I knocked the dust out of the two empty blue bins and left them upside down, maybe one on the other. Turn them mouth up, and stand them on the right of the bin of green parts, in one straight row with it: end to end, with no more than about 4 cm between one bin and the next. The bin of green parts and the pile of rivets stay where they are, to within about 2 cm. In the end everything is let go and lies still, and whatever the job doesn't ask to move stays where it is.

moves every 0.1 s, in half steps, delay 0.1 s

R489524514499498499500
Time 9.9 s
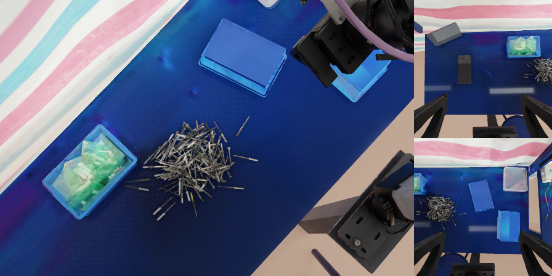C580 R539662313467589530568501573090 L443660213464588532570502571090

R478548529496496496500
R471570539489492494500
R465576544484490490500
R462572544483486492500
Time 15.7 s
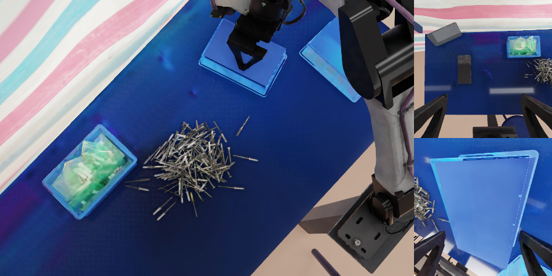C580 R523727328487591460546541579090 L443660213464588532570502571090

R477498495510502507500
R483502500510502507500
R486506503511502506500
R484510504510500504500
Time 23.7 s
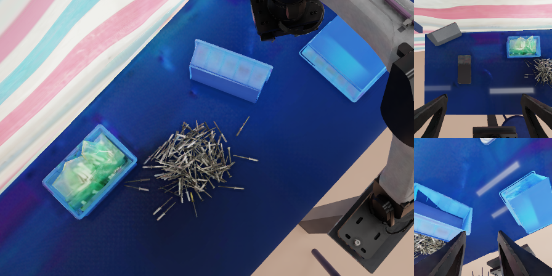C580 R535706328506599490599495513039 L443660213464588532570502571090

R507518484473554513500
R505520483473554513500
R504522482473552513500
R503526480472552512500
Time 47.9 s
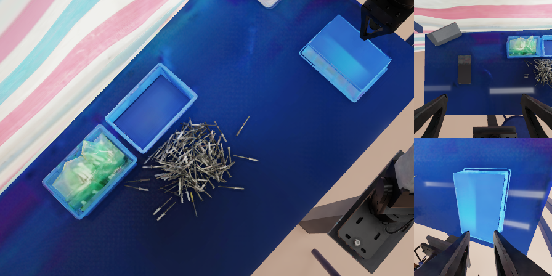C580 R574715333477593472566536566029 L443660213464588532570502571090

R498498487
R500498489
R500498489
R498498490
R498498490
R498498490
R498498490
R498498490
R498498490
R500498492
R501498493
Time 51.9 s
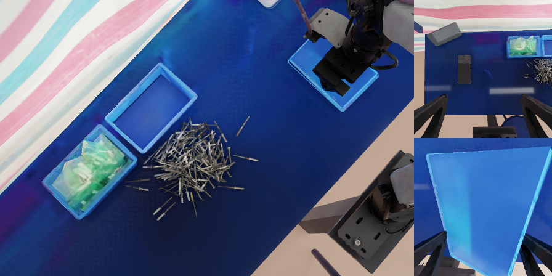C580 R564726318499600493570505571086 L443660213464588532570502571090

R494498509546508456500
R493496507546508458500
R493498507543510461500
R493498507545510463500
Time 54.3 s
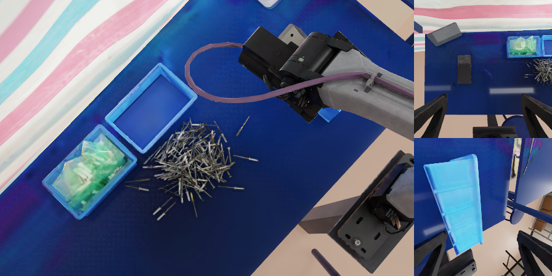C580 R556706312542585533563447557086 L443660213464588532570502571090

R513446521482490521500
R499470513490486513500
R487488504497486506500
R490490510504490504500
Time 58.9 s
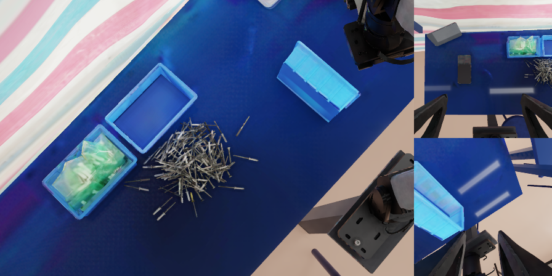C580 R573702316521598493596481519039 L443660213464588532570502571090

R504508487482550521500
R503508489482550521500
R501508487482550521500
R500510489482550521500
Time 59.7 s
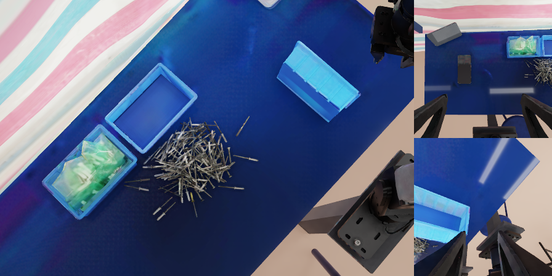C580 R579706315498597476596495473039 L443660213464588532570502571090

R490514490480550523500
R489518489480550523500
R489520489479550524500
R486522489480548523500
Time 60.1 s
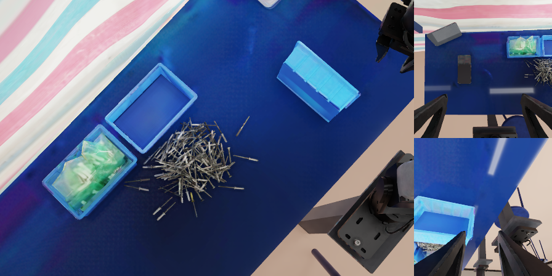C580 R580709315485595473587500450039 L443660213464588532570502571090

R484524487479544521500
R481520487482534519500
R481518490486526514500
R481518490489520514500
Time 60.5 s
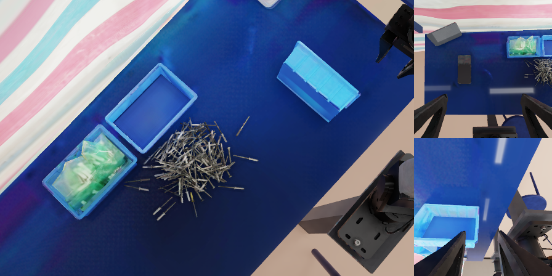C580 R580712315473592471576501435039 L443660213464588532570502571090

R483520489490518513500
R486522489489516511500
R486516492490512510500
R487510493492508509500
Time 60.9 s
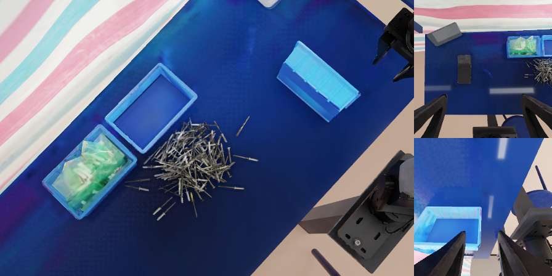C580 R579714314469591471571502430039 L443660213464588532570502571090

R489506492493506510500
R489504492492506509500
R489502489492506509500
R489502489492504509500
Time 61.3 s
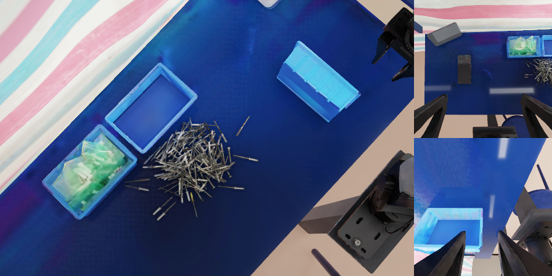C580 R579715315468590471570502429039 L443660213464588532570502571090

R489502489493504507500
R489502489493504507500
R489502489493504507500
R489502489493504507500
R489502489493504507500
R490502490493504507500
R493502490494502506500
R496500493494502503500
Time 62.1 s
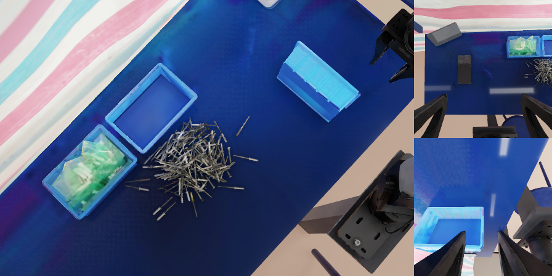C580 R578715314466589471569503428039 L443660213464588532570502571090

R497498492
R498498493
R498498493
R498498493
R497498494
R498498493
R500498494
R500498494
R500498494
R499498496
R499498496
R499498496
hold
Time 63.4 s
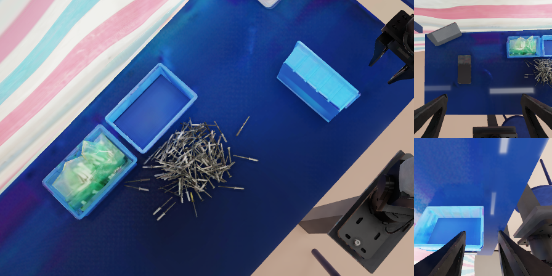C580 R578715314465589470569502427039 L443660213464588532570502571090

hold
R490514490494500506500
R479530485492498509500
R466546475483496514500
R460550478485496516500
R466538492492496514500
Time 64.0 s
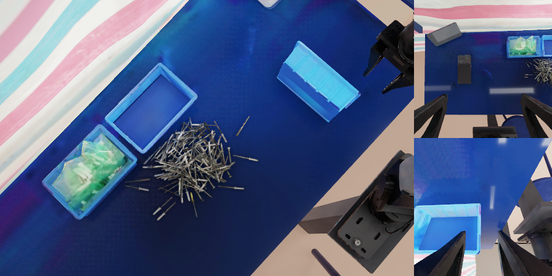C580 R575720310461584462568499427039 L443660213464588532570502571090

R467528493496496513500
R470520493496496513500
R469520489495494514500
R472518489493494513500
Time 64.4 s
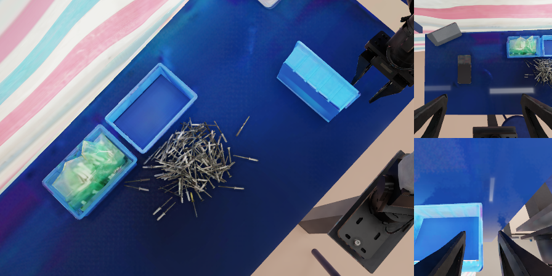C580 R571724307456579457568498427039 L443660213464588532570502571090

R479514493499494510500
R483508495502496507500
R482506493503496506500
R482506493501494504500
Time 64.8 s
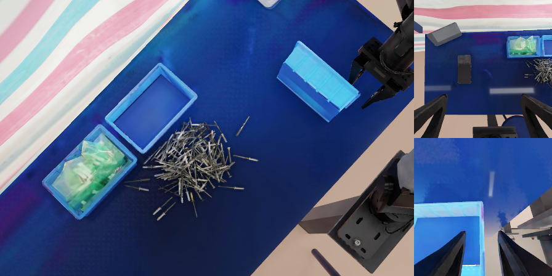C580 R568726305453575453569498427039 L443660213464588532570502571090

R480506492503494503500
R482506493
R487504496
R492502503
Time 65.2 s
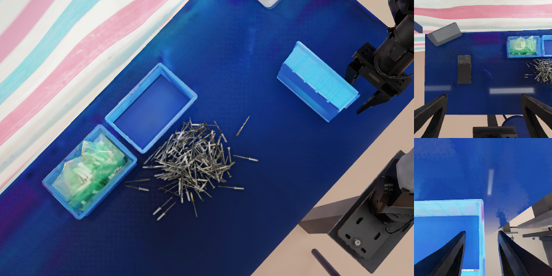C580 R566727303453574451570498429039 L443660213464588532570502571090

R494500506
R494498506
R496498504
R496498504
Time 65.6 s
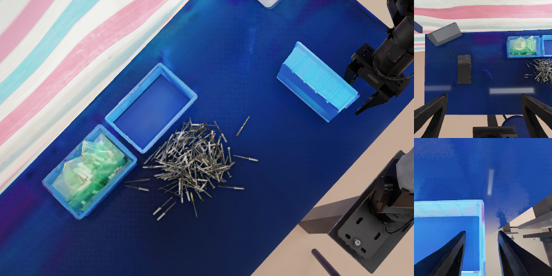C580 R566727303453574451570498429039 L443660213464588532570502571090

R496498504
R496498504
R496498504
R496498504
R496496504
R497496503
hold
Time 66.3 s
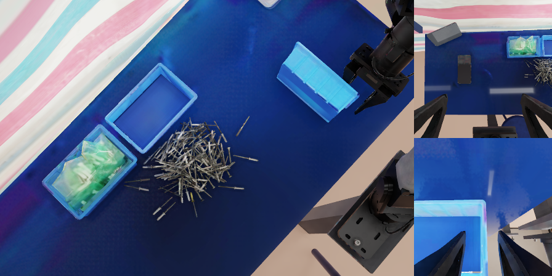C580 R566727303453574452571499429039 L443660213464588532570502571090

hold
R500500500500500500462
R500500500500500500462
R500498500500500500484
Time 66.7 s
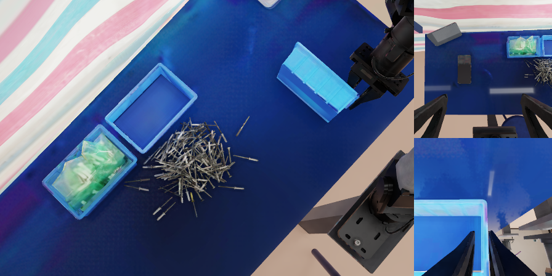C580 R565727303453574453571500429009 L443660213464588532570502571090

hold
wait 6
R499472501503496497499
R497444503506492494499
R494428506514480489499
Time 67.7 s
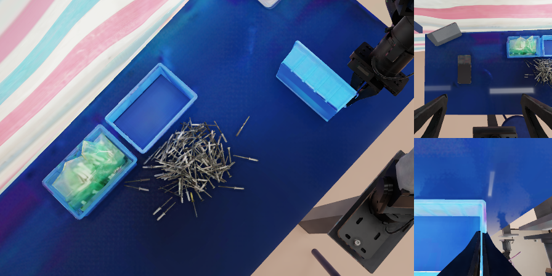C580 R565726303454575453571501430002 L443660213464588532570502571090

R494426509518472481499
R493438507520468477499
R494452506519466474499
R494462511522466474499
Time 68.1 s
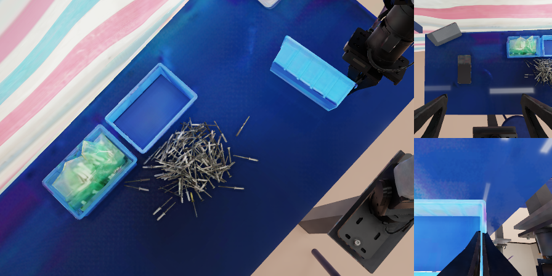C580 R562715306466584458581504442002 L443660213464588532570502571090

R495468520527466476499
R492472528529466478499
R488474536532466478499
R482478541535466481499
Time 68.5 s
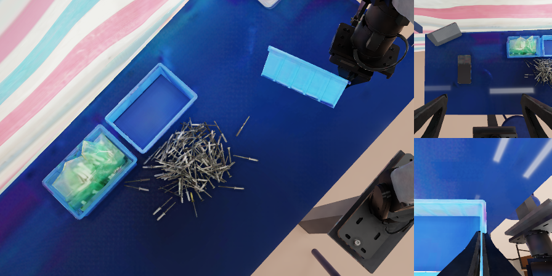C580 R559710307482592465591503459002 L443660213464588532570502571090

R478480548539466483499
R475484557544466487499
R473486565547466490499
R467488571548464494499
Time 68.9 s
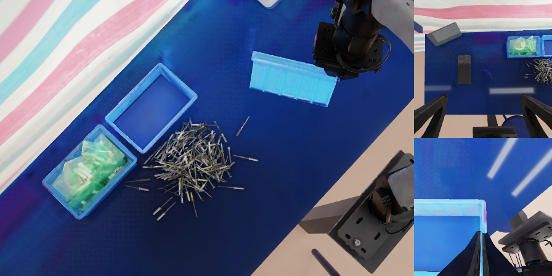C580 R554708310493597476597501476002 L443660213464588532570502571090

R463488578549462495499
R457488581551462497499
R454488584554462499499
R453488585554462502499
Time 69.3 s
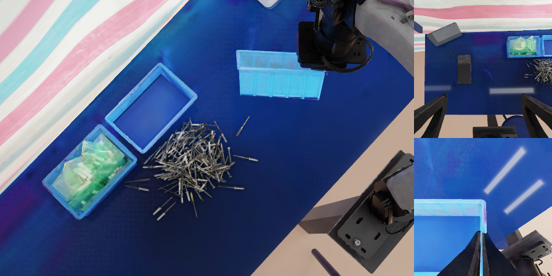C580 R549708315499600493600501496002 L443660213464588532570502571090

R452490584554462505499
R453496580552462506499
R451500576551460508499
R450498577552460509499
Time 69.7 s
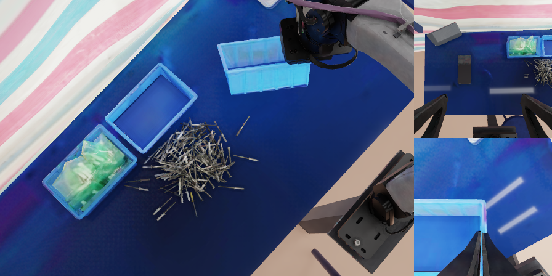C580 R542708322496599511599502515002 L443660213464588532570502571090

R446494581554460513499
R443490581554460516499
R442488580554460519499
R440486579554460522499
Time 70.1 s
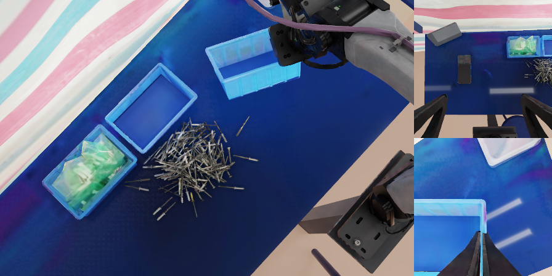C580 R537711327488596526594502534002 L443660213464588532570502571090

R437484576554458525499
R436482574556458529499
R437478573554458533499
R436474571554458536499
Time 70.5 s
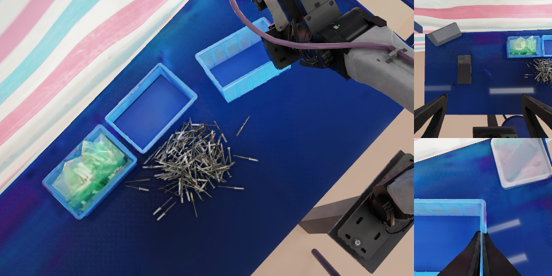C580 R532715332475590537585503553002 L443660213464588532570502571090

R439470574553460538499
R433478574548466533499
R433488569540474528499
R437498562533480524499
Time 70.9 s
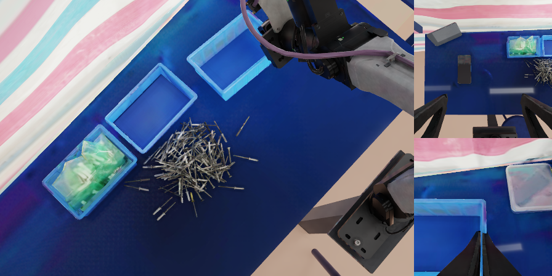C580 R526717337457579543574504567002 L443660213464588532570502571090

R447496554529486519499
R461486546526490517499
R467486540523494514499
R474490536519496513499
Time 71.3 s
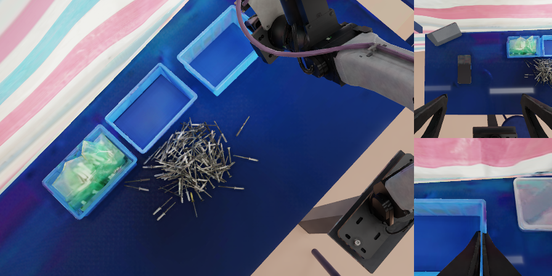C580 R521720341450574545570504571002 L443660213464588532570502571090

R475498531516498510499
R476504527514498508499
R476502527514498508499
R476502527514500508499
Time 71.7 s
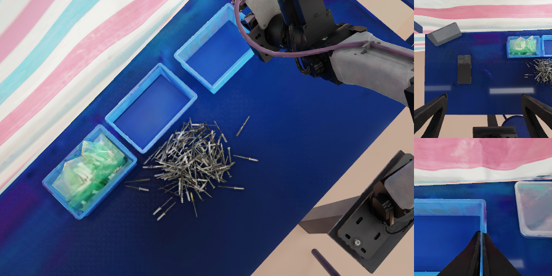C580 R519722342449573545569504572002 L443660213464588532570502571090

R476498527514500508499
R481494526514500508499
R483490526514502508499
R488488527513502507499
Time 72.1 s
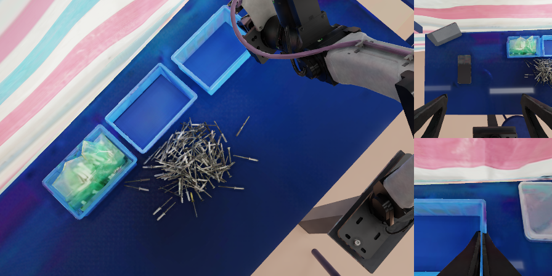C580 R518723342448573545568504573002 L443660213464588532570502571090

R489490526513502507499
R488490524513502507499
R488490524513502507499
R489490526511502506499
R488490524511502506499
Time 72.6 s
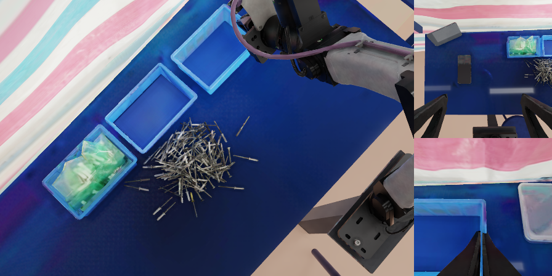C580 R518723342448572545568504573002 L443660213464588532570502571090

R489490523511502506499
R489490523511502506499
R489490526511502506499
R489490526511502506499
R490490524511502506499
R490490524511502506499
R489490526511502506499
R489490526511502506499
R489490526511502506499
R490490524511502506499
R490490524511502506499
R490488524511502506499
R490484524513502507499
R489486523513502507499
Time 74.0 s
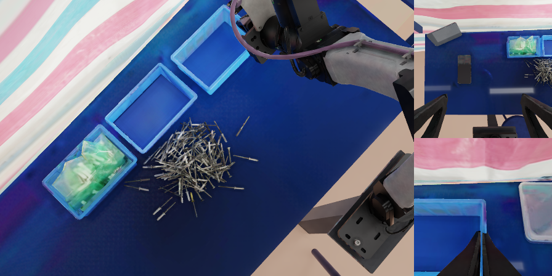C580 R518724342448572545568504573002 L443660213464588532570502571090

R489486523511502506499
R490488521511502506499
R492488520511502506499
R492488520511502506499
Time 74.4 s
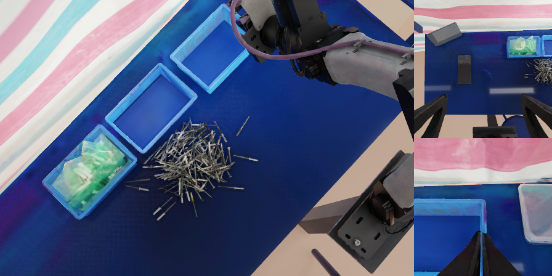C580 R517723343447572546568503573002 L443660213464588532570502571090

R492488520510502504499
R492488520510502504499
R492490520510502504499
R492490520510502504499
R492490520510502504499
R492488520509502506499
R492488520509502506499
R493488518509502506499
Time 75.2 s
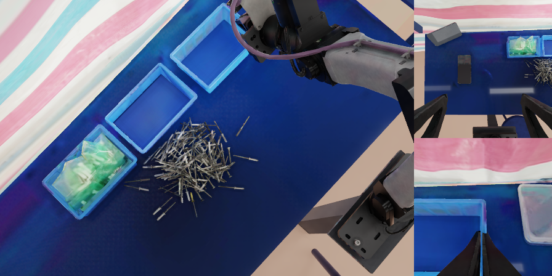C580 R517724343447571546568503573002 L443660213464588532570502571090

R490486519509502506499
R492486517509502506499
R493486518509502506499
R493486518509502506499
R490492519509502506499
R490496519509502506499
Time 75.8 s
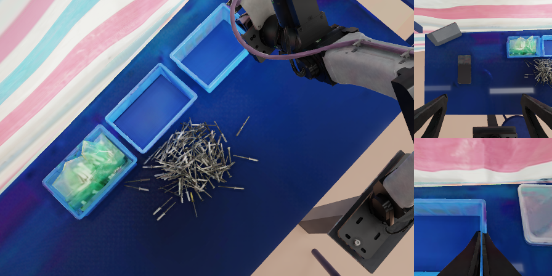C580 R517724343447571546568503573002 L443660213464588532570502571090

R490502519509502506499
R490504519509502506499
R492500517509502506499
R493502516509502506499
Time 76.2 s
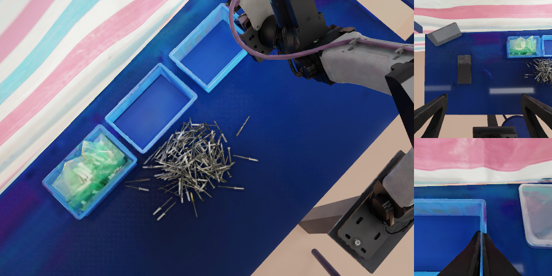C580 R517726344447571547568503573002 L443660213464588532570502571090

R495504514507502504499
R494504511507502504499
R494506511507502504499
R494506511507502504499
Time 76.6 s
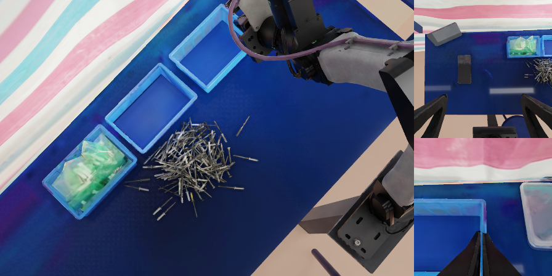C580 R517727344447571547568503573002 L443660213464588532570502571090

R494506511507502504499
R494506511507502504499
R496512510507502504499
R500500500500500500499
